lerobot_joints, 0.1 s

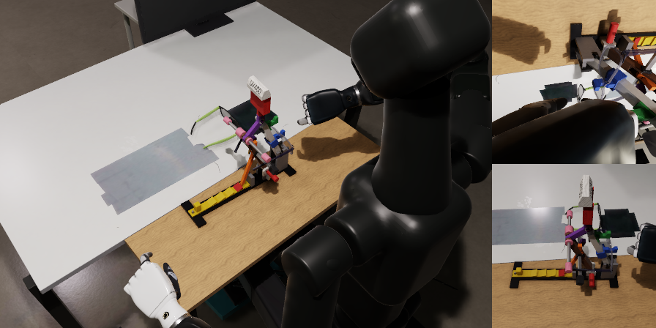R joints -69 -66 77 -29 -55 -3 6, 423 -135 184, 49 17 -85, -4 98 17, 17, tips -31 88 169, -32 131 176, -33 99 117, -52 101 114, -69 103 109. L joints 14 17 55 -35 17 -7 -41, 277 397 162, 78 -40 -49, 63 45 64, 32, tips -7 85 173, -7 137 185, 6 98 122, 25 101 123, 44 103 122. Camera -267 552 1054, 55 -39 -74, -58 -81 0
{"right_j1.pos": -69.2, "right_j2.pos": -66.3, "right_j3.pos": 76.8, "right_j4.pos": -28.5, "right_j5.pos": -54.9, "right_j6.pos": -2.7, "right_j7.pos": 5.7, "right_grip.pos": 17, "right_thumb_x.pos": -30.6, "right_thumb_y.pos": 88.3, "right_thumb_z.pos": 169.0, "right_index_x.pos": -32.1, "right_index_y.pos": 130.8, "right_index_z.pos": 175.6, "right_middle_x.pos": -32.6, "right_middle_y.pos": 98.6, "right_middle_z.pos": 117.1, "right_ring_x.pos": -51.5, "right_ring_y.pos": 100.6, "right_ring_z.pos": 113.6, "right_little_x.pos": -69.4, "right_little_y.pos": 102.9, "right_little_z.pos": 108.6, "left_j1.pos": 13.9, "left_j2.pos": 16.7, "left_j3.pos": 55.3, "left_j4.pos": -35.1, "left_j5.pos": 16.6, "left_j6.pos": -6.9, "left_j7.pos": -40.7, "left_grip.pos": 32, "left_thumb_x.pos": -7.4, "left_thumb_y.pos": 85.3, "left_thumb_z.pos": 173.5, "left_index_x.pos": -6.6, "left_index_y.pos": 137.3, "left_index_z.pos": 184.8, "left_middle_x.pos": 6.2, "left_middle_y.pos": 98.1, "left_middle_z.pos": 122.3, "left_ring_x.pos": 25.5, "left_ring_y.pos": 100.5, "left_ring_z.pos": 123.3, "left_little_x.pos": 43.9, "left_little_y.pos": 102.9, "left_little_z.pos": 122.1}

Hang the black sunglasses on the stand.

{"right_j1.pos": -68.4, "right_j2.pos": -66.8, "right_j3.pos": 77.1, "right_j4.pos": -20.5, "right_j5.pos": -56.1, "right_j6.pos": -5.6, "right_j7.pos": -0.1, "right_grip.pos": 24, "right_thumb_x.pos": -30.5, "right_thumb_y.pos": 89.0, "right_thumb_z.pos": 168.8, "right_index_x.pos": -32.0, "right_index_y.pos": 130.1, "right_index_z.pos": 175.3, "right_middle_x.pos": -32.5, "right_middle_y.pos": 98.6, "right_middle_z.pos": 117.1, "right_ring_x.pos": -51.5, "right_ring_y.pos": 100.6, "right_ring_z.pos": 113.6, "right_little_x.pos": -69.4, "right_little_y.pos": 102.9, "right_little_z.pos": 108.6, "left_j1.pos": 13.9, "left_j2.pos": 16.7, "left_j3.pos": 55.3, "left_j4.pos": -35.1, "left_j5.pos": 16.6, "left_j6.pos": -6.9, "left_j7.pos": -40.7, "left_grip.pos": 34, "left_thumb_x.pos": -7.4, "left_thumb_y.pos": 85.8, "left_thumb_z.pos": 173.4, "left_index_x.pos": -6.6, "left_index_y.pos": 136.9, "left_index_z.pos": 184.7, "left_middle_x.pos": 6.2, "left_middle_y.pos": 98.1, "left_middle_z.pos": 122.3, "left_ring_x.pos": 25.5, "left_ring_y.pos": 100.5, "left_ring_z.pos": 123.3, "left_little_x.pos": 43.9, "left_little_y.pos": 102.9, "left_little_z.pos": 122.1}
